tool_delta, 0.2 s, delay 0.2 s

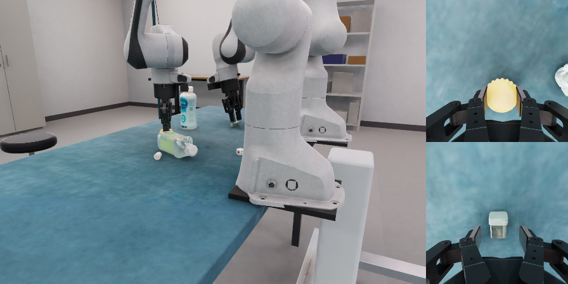R 95 235 1211, 20 97 -11, 51 0 86, 50. L -159 234 996, 0 100 -1, 5 -1 -100, 34. Camera 276, 0 27 96, 100 0 0

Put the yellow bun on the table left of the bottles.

R508498514501502500501 L494490521502500500466
